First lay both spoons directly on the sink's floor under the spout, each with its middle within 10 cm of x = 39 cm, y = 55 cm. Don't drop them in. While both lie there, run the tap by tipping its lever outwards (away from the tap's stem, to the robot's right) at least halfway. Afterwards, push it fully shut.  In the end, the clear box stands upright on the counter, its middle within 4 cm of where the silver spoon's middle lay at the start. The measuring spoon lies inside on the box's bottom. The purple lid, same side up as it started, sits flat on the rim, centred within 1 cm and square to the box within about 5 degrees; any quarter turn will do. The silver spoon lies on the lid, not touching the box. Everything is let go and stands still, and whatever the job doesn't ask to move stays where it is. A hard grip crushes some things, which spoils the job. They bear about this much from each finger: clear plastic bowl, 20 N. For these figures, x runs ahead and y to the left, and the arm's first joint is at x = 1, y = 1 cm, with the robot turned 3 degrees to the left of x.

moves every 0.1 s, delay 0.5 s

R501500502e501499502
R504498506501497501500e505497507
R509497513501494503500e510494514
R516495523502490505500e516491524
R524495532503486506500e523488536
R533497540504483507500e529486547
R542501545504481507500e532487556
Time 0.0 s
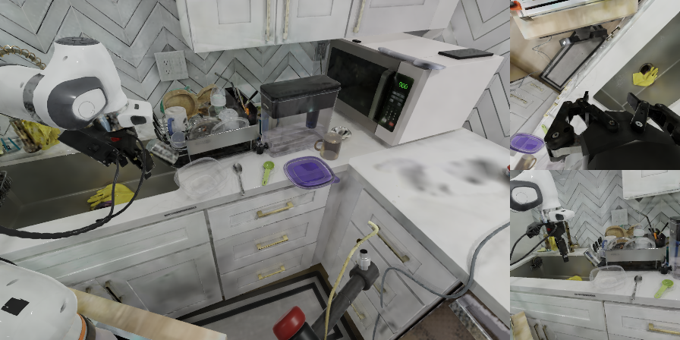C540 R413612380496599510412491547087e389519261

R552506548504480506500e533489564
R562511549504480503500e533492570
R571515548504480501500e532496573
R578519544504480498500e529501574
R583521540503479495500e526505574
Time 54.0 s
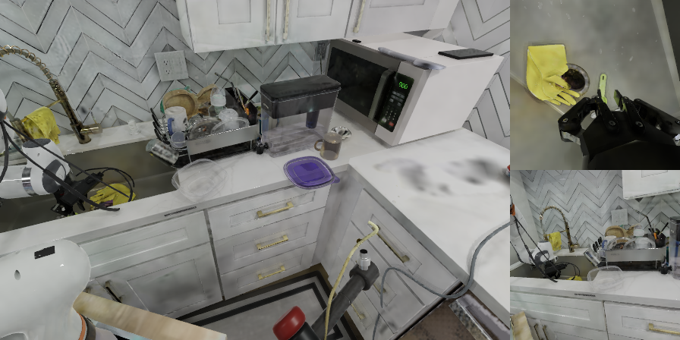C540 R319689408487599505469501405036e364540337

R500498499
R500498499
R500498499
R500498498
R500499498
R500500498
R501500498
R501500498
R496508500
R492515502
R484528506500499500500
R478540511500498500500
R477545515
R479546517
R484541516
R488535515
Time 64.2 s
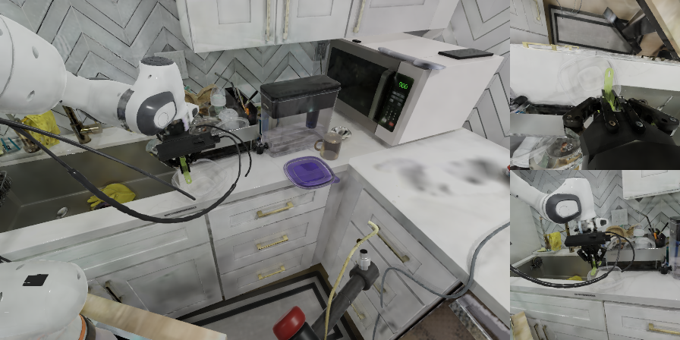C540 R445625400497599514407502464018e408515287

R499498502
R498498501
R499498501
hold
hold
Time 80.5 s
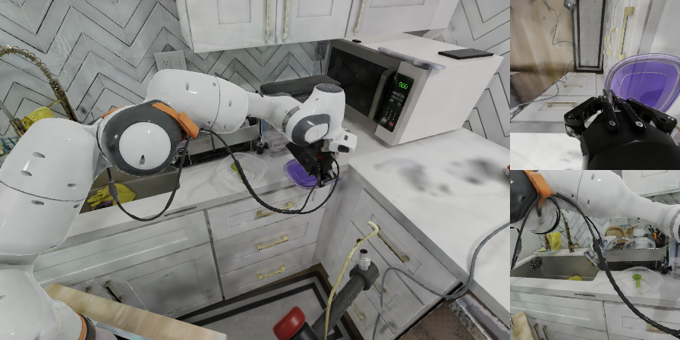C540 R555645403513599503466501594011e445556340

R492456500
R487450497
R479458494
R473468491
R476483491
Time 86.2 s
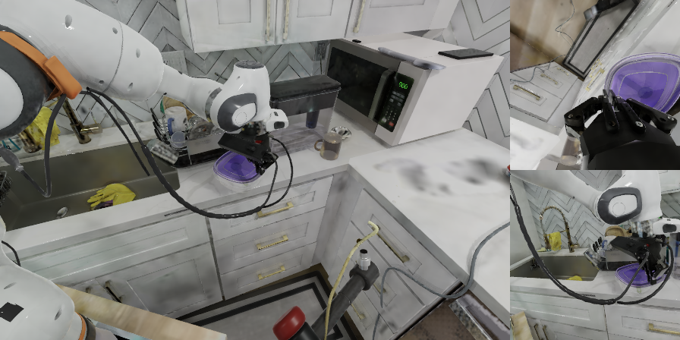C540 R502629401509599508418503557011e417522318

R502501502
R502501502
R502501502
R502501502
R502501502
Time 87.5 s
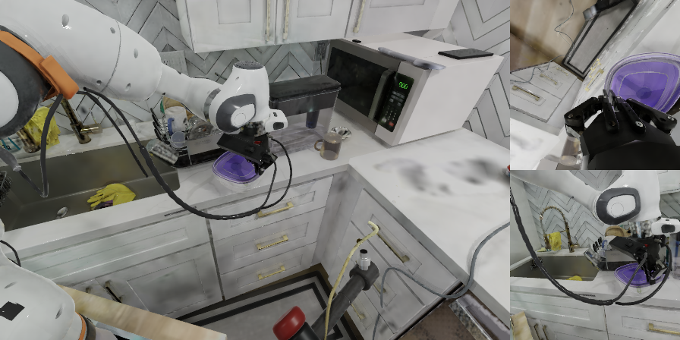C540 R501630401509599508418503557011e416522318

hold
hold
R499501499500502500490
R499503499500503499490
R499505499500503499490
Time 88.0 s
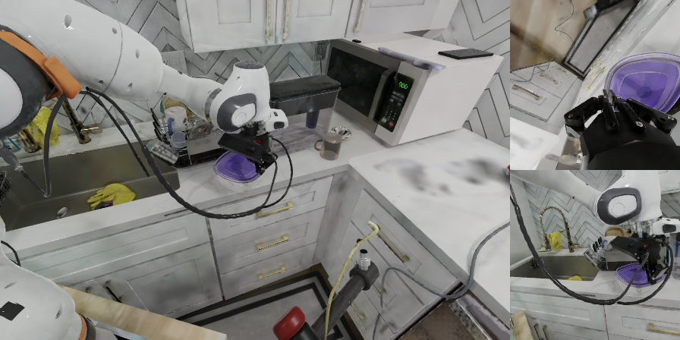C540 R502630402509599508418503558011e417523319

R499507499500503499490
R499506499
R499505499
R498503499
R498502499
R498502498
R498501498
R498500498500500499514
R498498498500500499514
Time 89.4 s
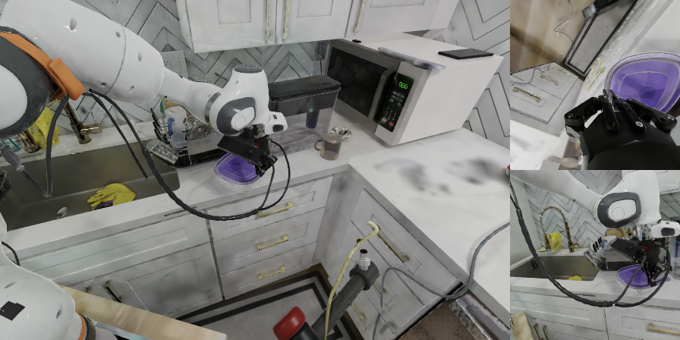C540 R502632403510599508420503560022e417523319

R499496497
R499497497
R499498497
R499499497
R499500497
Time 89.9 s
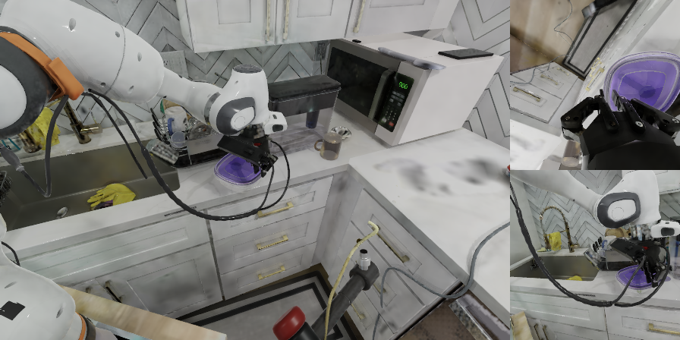C540 R502632403510599509420503560025e417523319

R499500498
hold
hold
hold
hold
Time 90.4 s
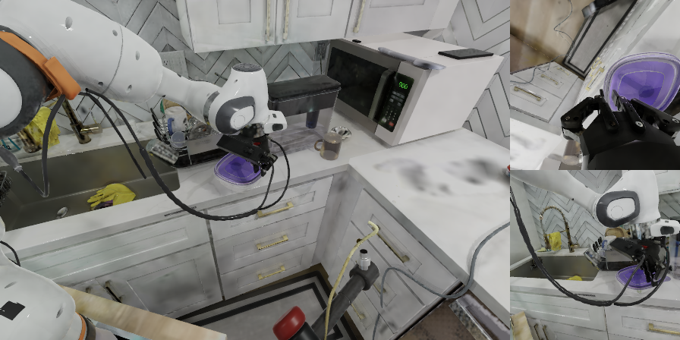C540 R502631402511599509420503560025e416522318

R500491500
R501482500
R494468499
R488457499
R464464494500498500500
R441475491500496500500
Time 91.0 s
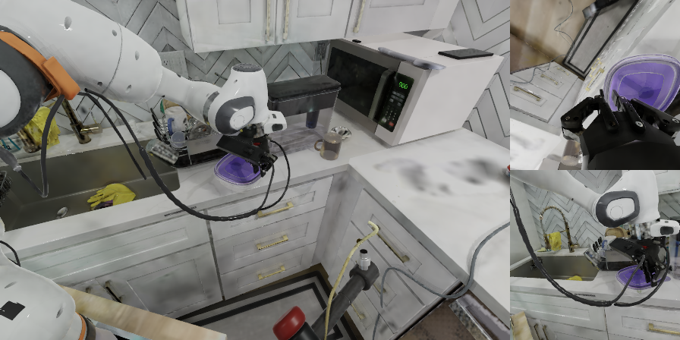C540 R501631402510599508419503559025e416522317

R421489486500494500500
R409499482500494501500
R405502479501494501500
R406502478502494500500
R407501478503494500500
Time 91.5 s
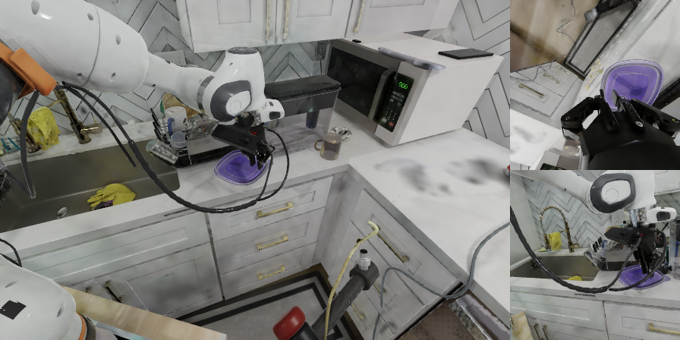C540 R493619399510599508416504555025e412518307

R409500479504494500500
R410500480504494500500
R412500481504494499500
R412500483504494499500
R412501484504494499500
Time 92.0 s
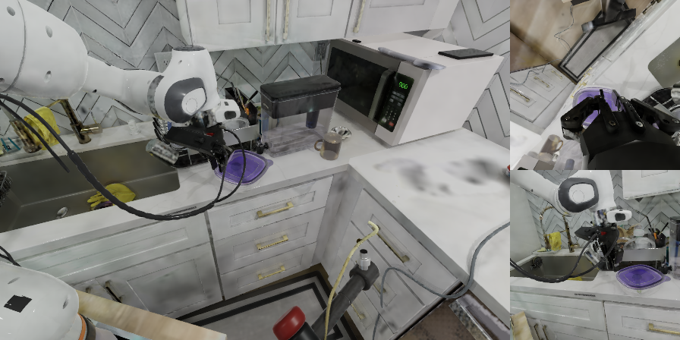C540 R462620393507600506411504546025e405515290

R412501487503494500500
R412502490503494500500
R410503493503495502500
R409504496502495502500
R408506500502495503500
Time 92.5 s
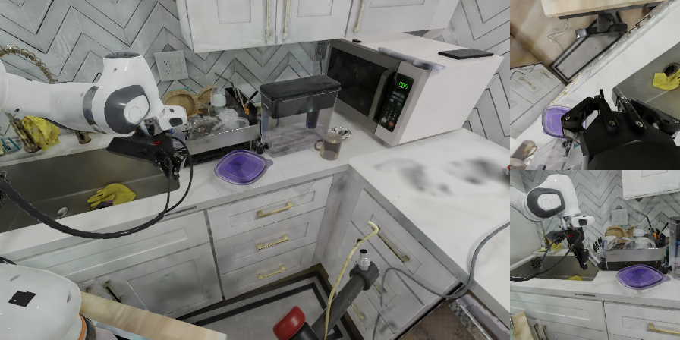C540 R426622384507600507406504533025e398516271

R408507504502495503500
R408508509502495503500
R407510513502495503500
R406513518501495504505
R404514523500494504505
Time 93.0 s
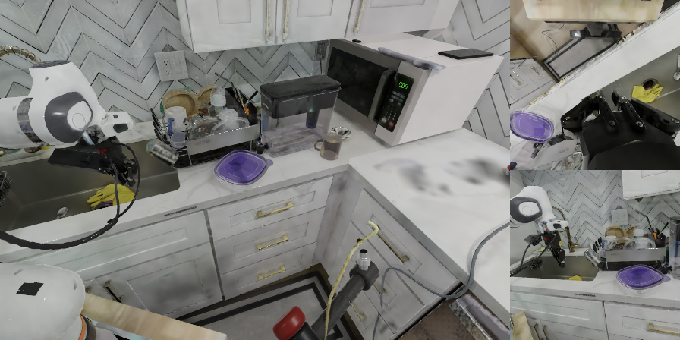C540 R396624381507599508403505523025e397517264

R402515527499494504500
R400517528499495505500
R399522529498495505500
R399528528498494505500
R403537529498494504500
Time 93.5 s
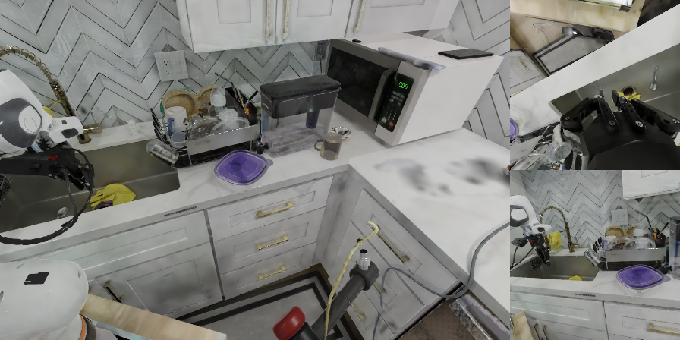C540 R362627380507599512401506510031e395516271

R405544529498494504500
R410555528498497504500
R413563528497500505500
R420572527497502505500
R426578526497503505500
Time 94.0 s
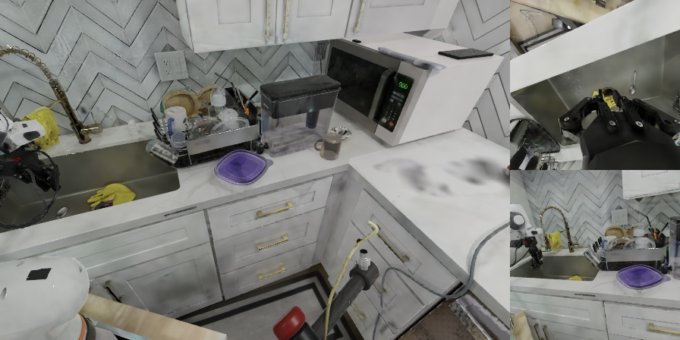C540 R334633385505599512400505500031e389515289

R434584525498504504500
R440588524498504504500
R447584524498504504500
R453578523499504504500
R463563524499504503500
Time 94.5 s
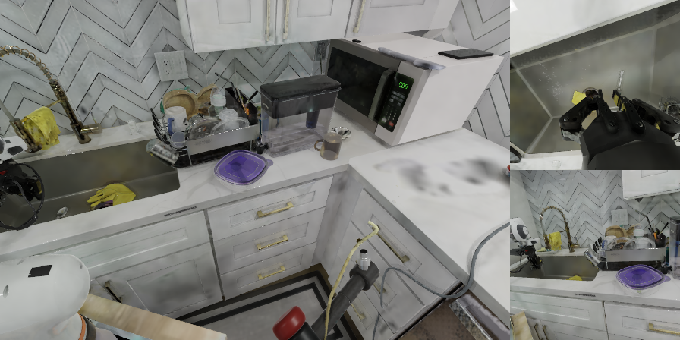C540 R307655391504599512400504493031e378524319

R470550523500504503500
R478532519500504503500
R483519514501504503500
R486511510501504502500
R488507507501504502500
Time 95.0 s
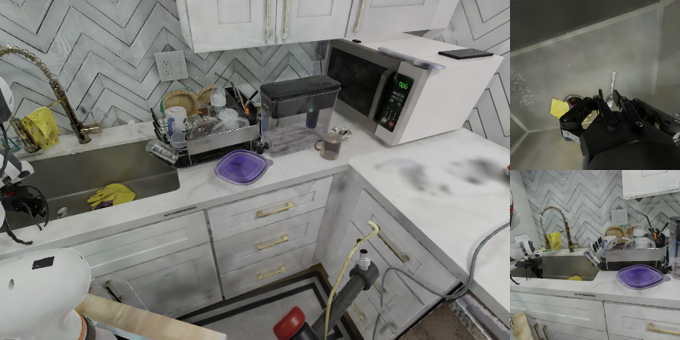C540 R295681395503600509400503493031e368538338

R489507505501504502500
R491508504501504502500
R492508503500503502500
R494507503
R496504502
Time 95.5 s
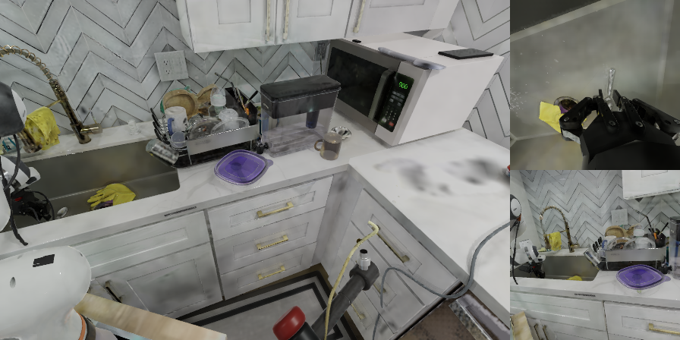C540 R292686398502600510400503494031e364545343

R499501502
hold
R501498499
R501498499
R501498498
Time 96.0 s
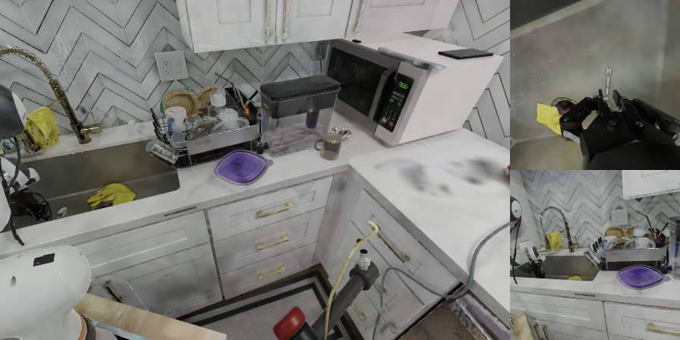C540 R290688399501600510400501497031e363547343

R501498498
R501498498
R501498498
R501498498
R501498498
R501498498
R501498498
R501498498
R501498498
R501499498
R502500498
R502500498
R501500498
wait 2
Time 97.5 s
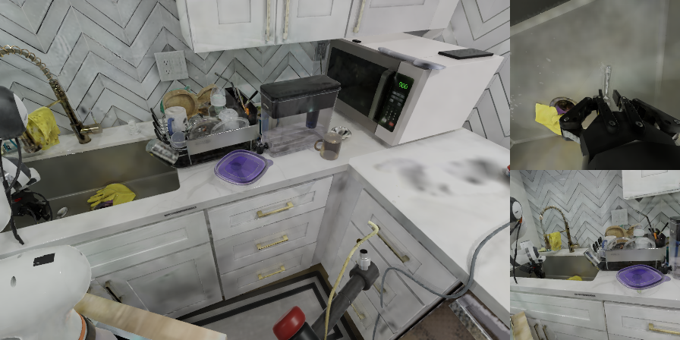C540 R289688400500599510400501497031e363547344

hold
R498507505
R496515510
R493527519
R489540528500499500500
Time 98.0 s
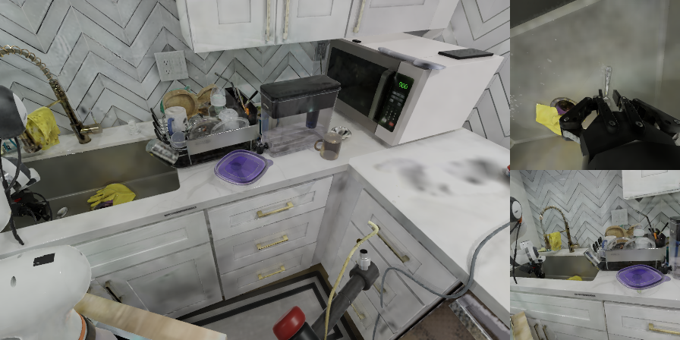C540 R290688399501600510400501497031e362549345

R487545530
R486547529
R487542524
R488536519502497500500
R490528516502497500500
R491523513502498499500
R493517512502498499500
R494513511503498499500
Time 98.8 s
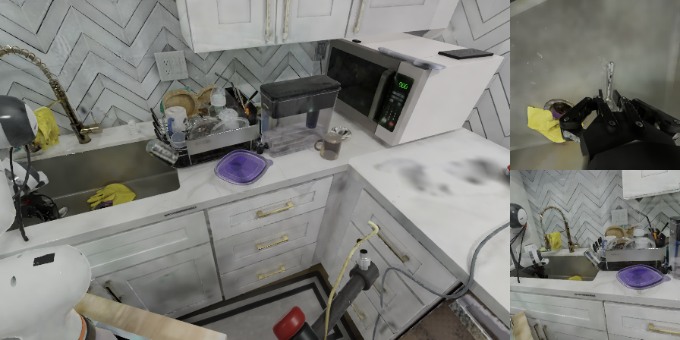C540 R289698405500600508400501498031e361555348

R495511511503498499500
R496510510502498499500
R496510510502498499469
R497510509502498499469
R497510508502498499472
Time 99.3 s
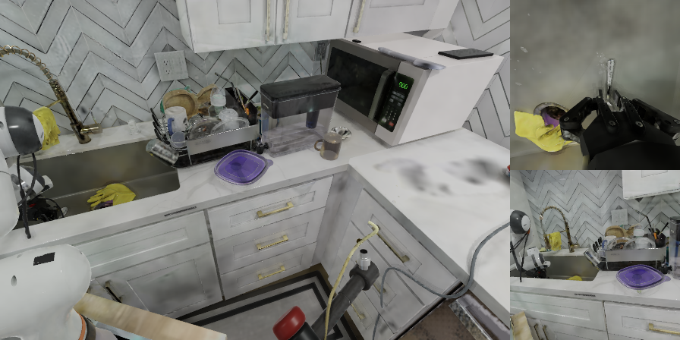C540 R287703406500600508400500497031e359561350

R498508506502499499482
R498505503501499500493
R500505501500500500494
R502505499500500500494
R502505498
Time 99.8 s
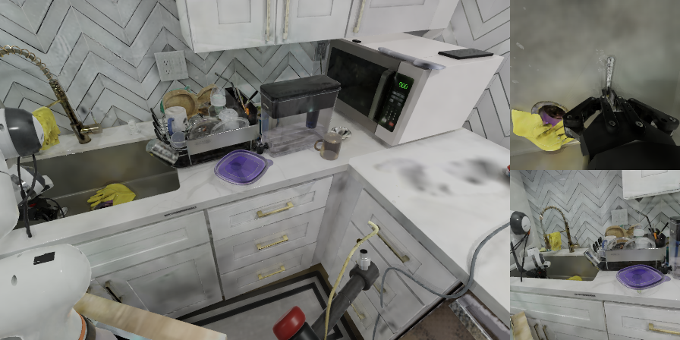C540 R287705408500600509400501496007e358562351

R502505498
R502504498
R503504498
R504497494
R506489490
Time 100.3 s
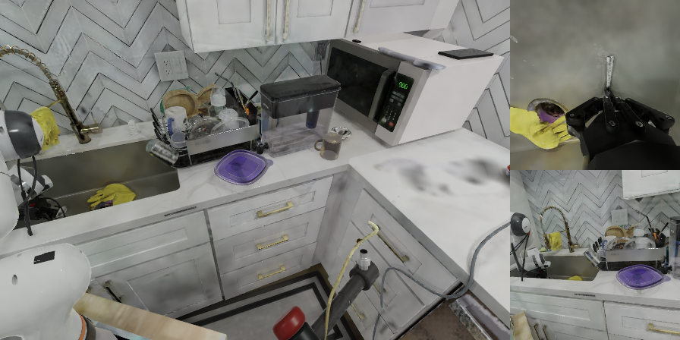C540 R286704409500599511400501494005e357561350

R509473482
R512458473
R514444467
R517434462
R519439463
R521447465498503499494
R521463471497504499494
R520476477497504499494
R517484481497504499494
R515488484497504499494
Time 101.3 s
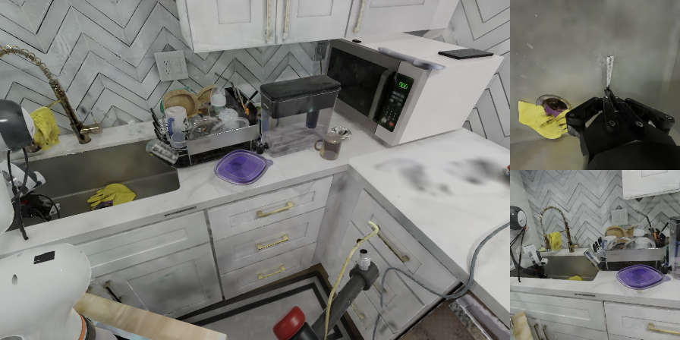C540 R285692404499599512400500492005e359554346

R512489485497504499494
R510488486497504500494
R510488488498503499494
R508490491
R506494495
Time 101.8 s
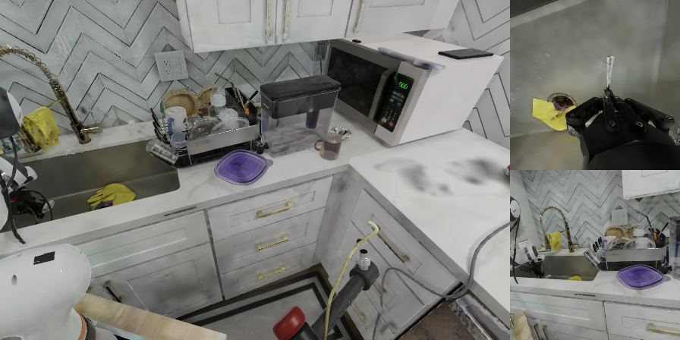C540 R288686400500599512400501492005e362546342

R502498497
hold
R498503501
R498503502
R497503503
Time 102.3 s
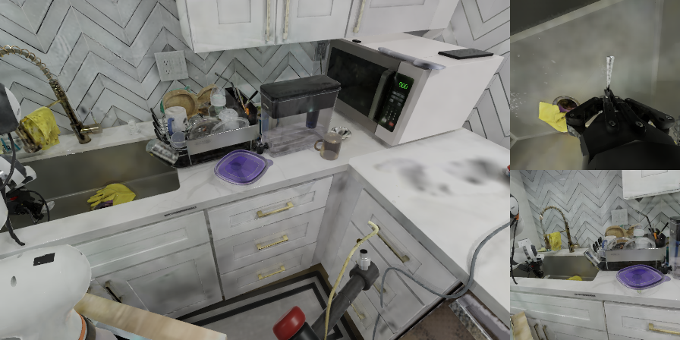C540 R291683397501599510400501496005e364543341

R497503503
R497503503
R497503503
R497503503
R497503503
R497502503
R498501503
R499500502
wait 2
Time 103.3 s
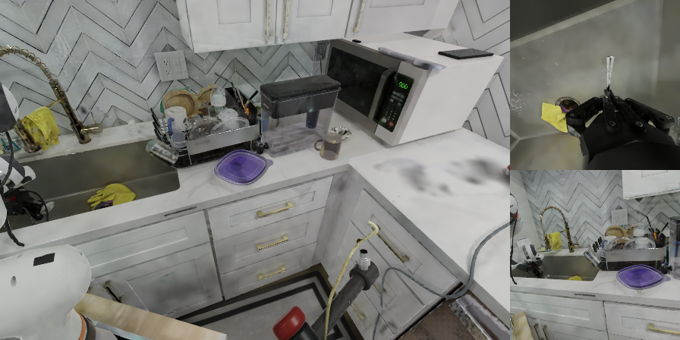C540 R291683396501600510400501496005e364543340

hold
hold
R504491498
R508482497
R516464495
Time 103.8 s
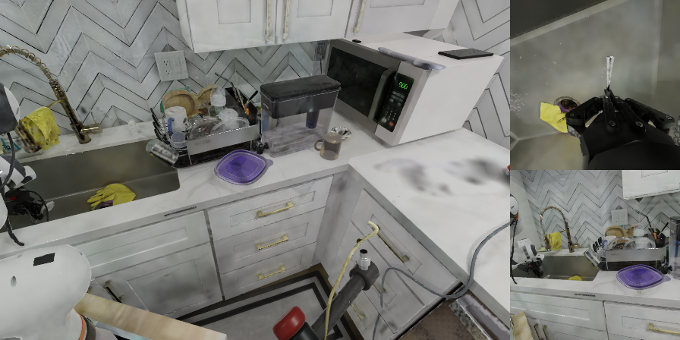C540 R291683397501599510400501496005e365541339

R525448491
R537430485
R546419480
R557416476
R564418474
R574426472
R580433472501498498494
R587443472501497498494
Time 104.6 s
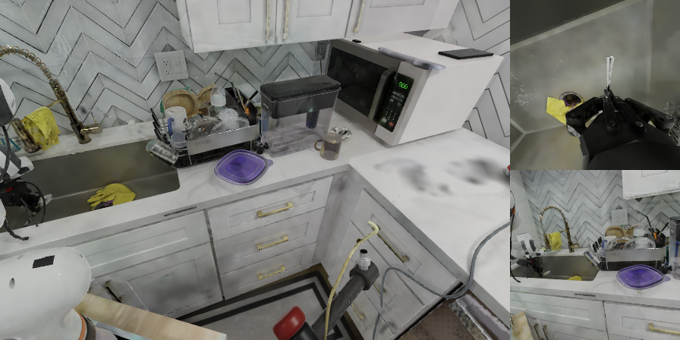C540 R295668398499600509400500497005e371534333

R590450472502496498494
R594460473502496499494
R596467473502496499494
R598475474502496499494
R598479475502496499494
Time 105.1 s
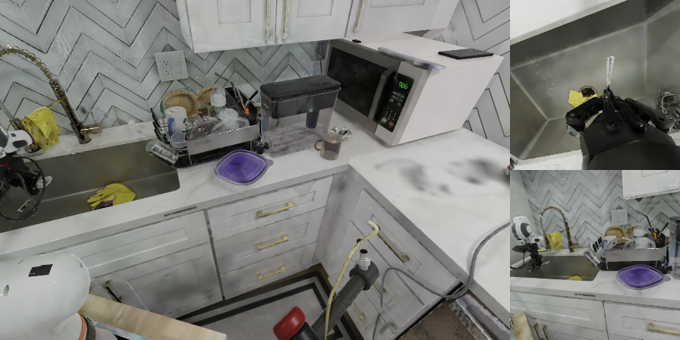C540 R318640393499600508400500495005e384519307

R596482475502496500494
R594484476502497500494
R592485479502497500494
R591485482502496500494
R591486488503496500494
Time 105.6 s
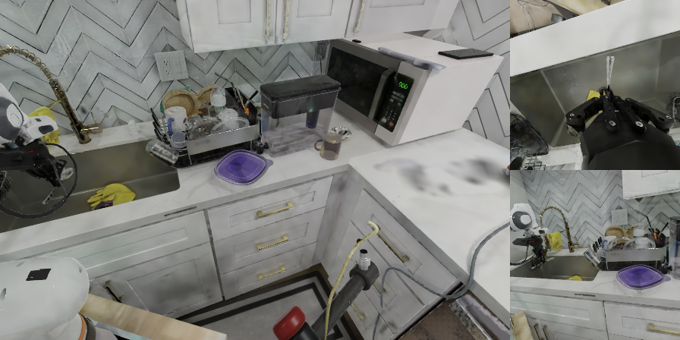C540 R352629388500600508400501491005e393514284

R592487493503495499494
R592489499502495498494
R591490503501495498494
R590491510501495498494
R589490517500496498494
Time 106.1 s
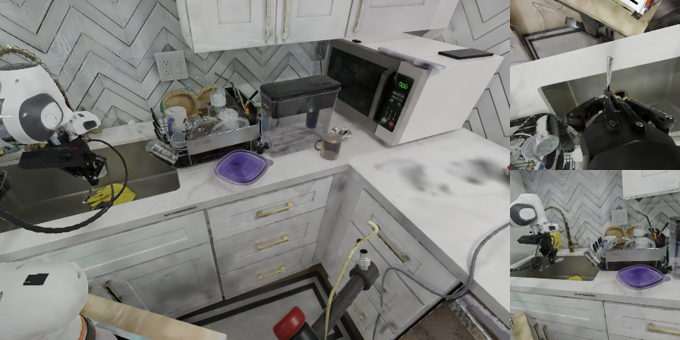C540 R381625385498600508401499489005e398516270

R589492524499496498494
R588494530498495498494
R588497535498495497494
R588498539497495497494
R588500540497496497494
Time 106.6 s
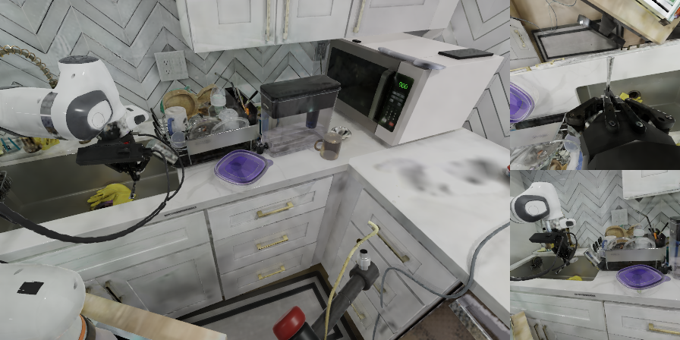C540 R414621387497599512401499485005e400516269

R587501542497496498494
R587504542498496499494
R587508541498497500494
R581511537498497500494
R574514534498498499494
